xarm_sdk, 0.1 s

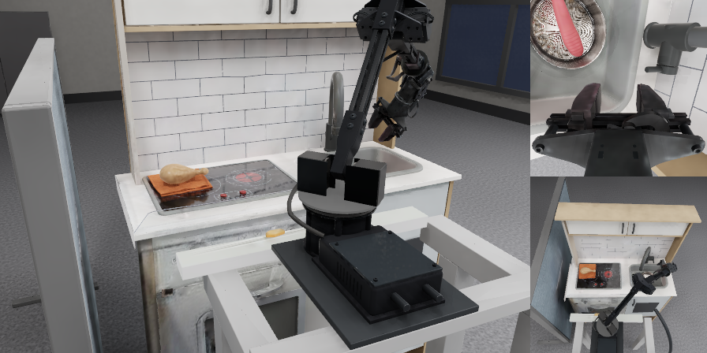R 355 -309 128, 52 17 -84, 83 15 54, 37. Camera -466 283 391, 87 -34 -36, -36 -93 0
arm.set_servo_cartesian([355.5, -309.0, 127.8, 147.1, -3.4, 102.4])
arm.set_gripper_position(561)

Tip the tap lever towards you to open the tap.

arm.set_servo_cartesian([356.8, -308.6, 129.8, 146.7, -2.8, 102.5])
arm.set_gripper_position(553)
